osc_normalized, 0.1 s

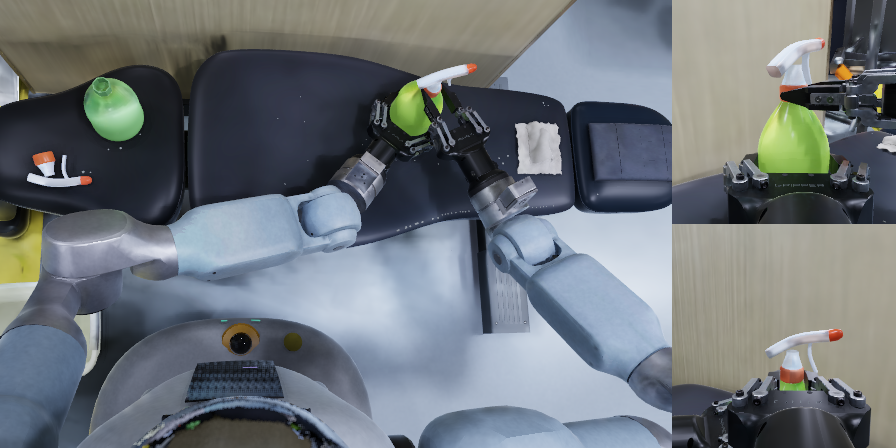R 531 -317 130, 90 42 -9, 42 -91 1, 30. L 540 -322 50, 77 -61 -21, -62 -78 0, 80. Camera 140 0 986, 19 -17 -97, -3 -99 16

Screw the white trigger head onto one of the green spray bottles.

[-0.002, 0.003, 0.002, -0.006, -0.004, -0.067, 1.00, -0.005, -0.008, 0.002, -0.002, 0.000, 0.004, 0.25]
